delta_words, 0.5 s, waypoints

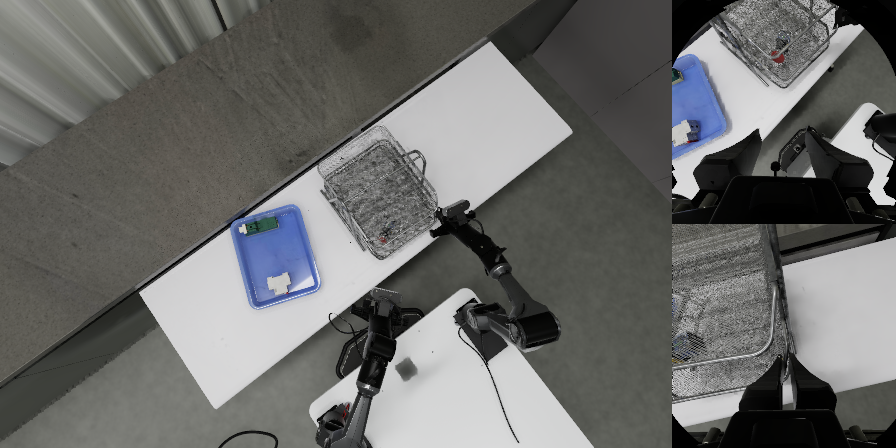R 334 1218 262, -38 70 61, 89 10 44, 7. L 125 1125 -18, 10 88 47, 98 1 -22, 56. Camera 1340, 0 98 18, 100 0 0

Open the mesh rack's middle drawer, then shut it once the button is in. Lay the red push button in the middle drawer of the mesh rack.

R right 2 away 7 tipaway 1 tipright 1 open 25 L left 6 down 9 away 2 tipnear 1 ccw 1 close 1
